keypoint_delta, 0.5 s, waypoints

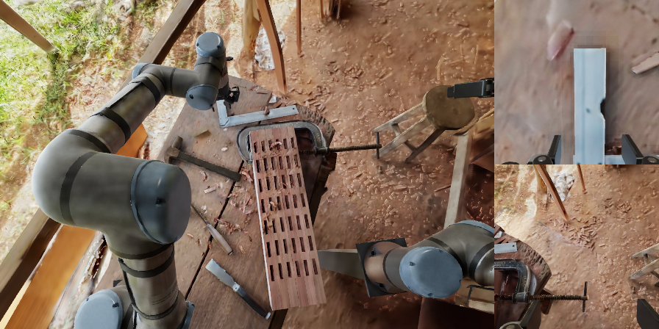R 467 472 317, -6 88 48, 99 2 10, 88. L -96 857 502, 0 100 -1, 98 0 18, 59. Camera 897, 0 95 31, 100 0 0

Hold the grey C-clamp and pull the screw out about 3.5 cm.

R500500500 L500483500495499501504499503
